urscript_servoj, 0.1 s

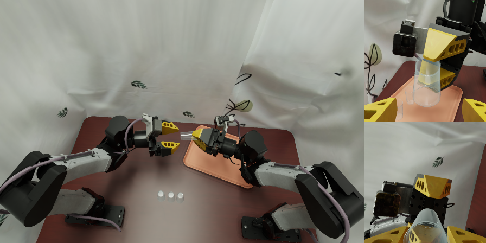R joints 32 81 21 65 -42 83, 234 -25 228, 26 96 7, 18 2 -98, 30. L joints -28 74 23 50 54 -1, 225 42 226, 16 -99 -2, -99 -16 2, 52. Camera -138 4 871, 55 3 -83, 8 -100 2
servoj([0.5658, 1.4210, 0.3752, 1.1269, -0.7378, 1.4464]) # right
rq_move(173) # right
servoj([-0.4808, 1.2993, 0.4017, 0.8795, 0.9345, -0.0108]) # left
rq_move(115) # left

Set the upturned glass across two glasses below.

rq_move(177) # right
servoj([-0.5372, 1.3495, 0.4282, 0.9140, 0.8616, -0.0118]) # left
rq_move(114) # left
